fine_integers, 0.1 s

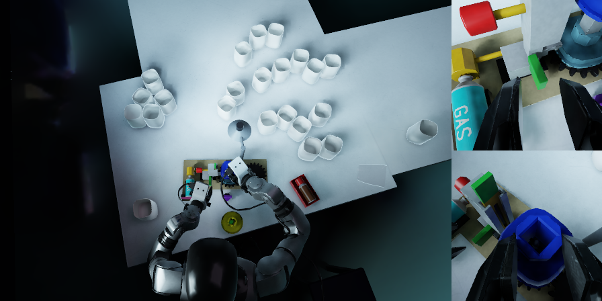R 359 -42 138, 58 50 -64, 65 -76 0, 34. L 305 55 73, 77 -27 -57, -33 -94 0, 31. Camera 77 -22 1150, 33 0 -94, -1 -100 0
35901,-4209,13769,-24420,-9103,-11452,3395,30502,5515,7309,26204,-4520,13629,3080

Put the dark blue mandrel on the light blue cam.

35906,-4273,12694,-24576,-9234,-11401,0,30502,5530,7301,26217,-4521,13630,3022
